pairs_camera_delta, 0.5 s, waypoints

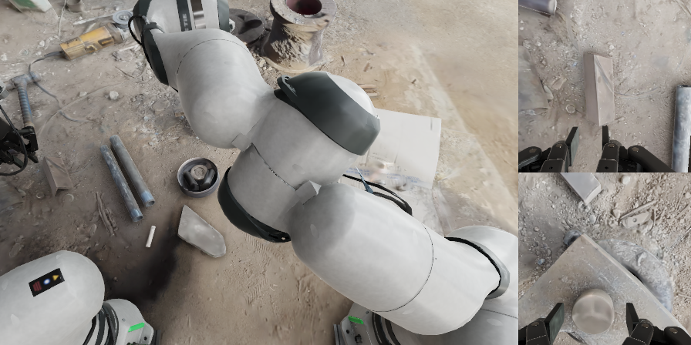R -143 -237 840, -3 50 87, 99 -8 8, 69. L -589 -29 708, -4 49 87, 85 -44 28, 29. Camera 759, 4 -49 -87

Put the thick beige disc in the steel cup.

R: position x=-1 y=-1 z=-1 rotation rx=+0.2 ry=-0.2 rz=+0.1 grip=-40 | L: position x=+0 y=+0 z=+0 rotation rx=+0.0 ry=-0.1 rz=+0.0 grip=-1
